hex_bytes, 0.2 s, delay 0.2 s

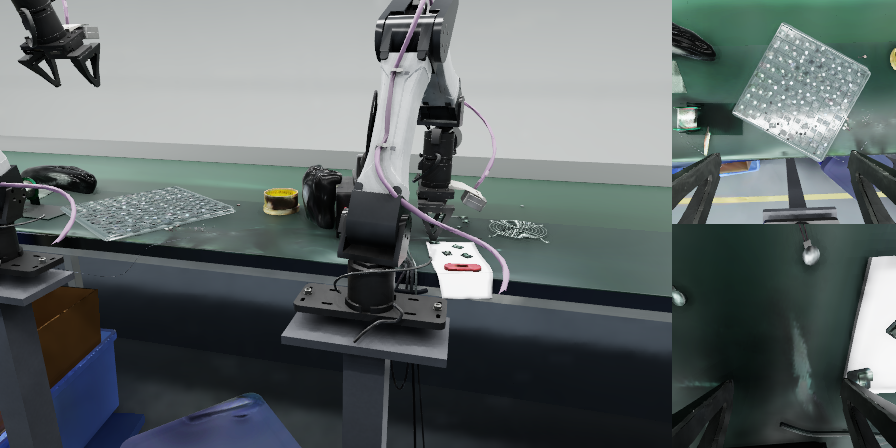R 195 318 928, -1 100 0, -13 0 -99, 74. L -524 37 1013, 13 89 44, 97 -2 -26, 90. Camera 337, 0 32 95, 100 0 0

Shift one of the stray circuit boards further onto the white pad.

8068E37B087E8228057C1800800800800800800000
